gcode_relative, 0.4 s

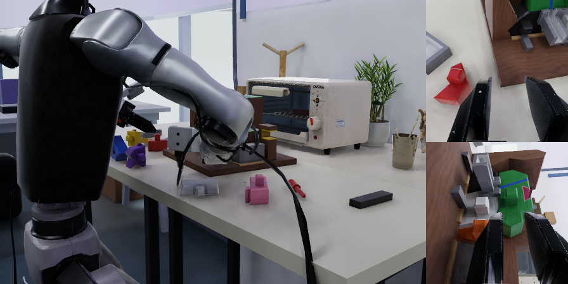R 301 61 73, 48 88 -1, 4 -1 100, 19. L 238 222 68, 82 -26 -52, -28 -96 3, 30. Camera -232 -733 236, 55 81 -19, 83 -56 0

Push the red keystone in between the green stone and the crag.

T1 G91 G1 X9.4 Y-19.4 Z13.7 A1.8 B8.1 C-6.5 S18.0
T2 G91 G1 X-6.4 Y50.7 Z-7.8 A0.3 B0.2 C-6.5 S29.5
